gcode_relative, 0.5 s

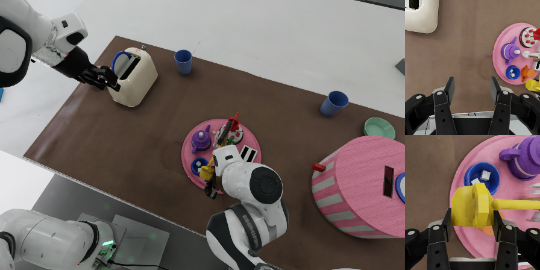R 349 46 122, 18 38 -91, 98 -11 15, 50. L 428 398 347, 25 -22 -94, 7 -97 24, 56. Camera 151 -4 859, 40 16 -90, 36 -93 -1

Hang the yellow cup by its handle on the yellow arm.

T1 G91 G1 X6.6 Y-0.8 Z-0.3 A0.0 B0.0 C0.0 S9.8
T2 G91 G1 X0.0 Y0.0 Z0.0 A0.0 B0.0 C0.0 S55.5
